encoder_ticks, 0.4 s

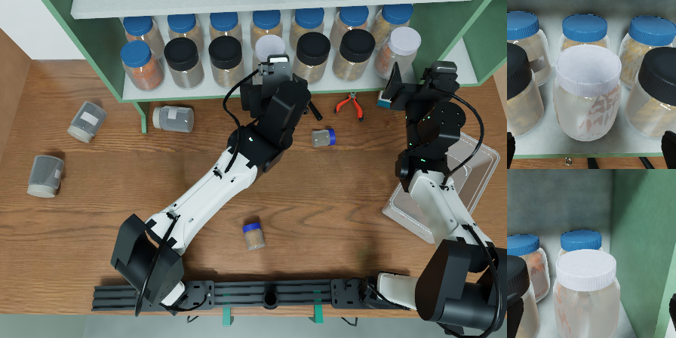R joints -9 86 50 37 -3 -1, 469 -322 329, 99 -11 3, -11 -99 1, 92. L joints -41 101 86 -11 -38 -18, 451 -2 325, 95 0 -33, 2 -100 3, 91. Camera 22 34 916, 35 1 -94, -1 -100 -2
1947,3026,2621,2464,2010,2039,92,1578,3194,3027,1927,1620,1839,91

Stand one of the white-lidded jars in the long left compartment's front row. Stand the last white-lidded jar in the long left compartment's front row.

1930,3003,2588,2446,1987,2039,92,1564,3182,3021,1905,1602,1819,92
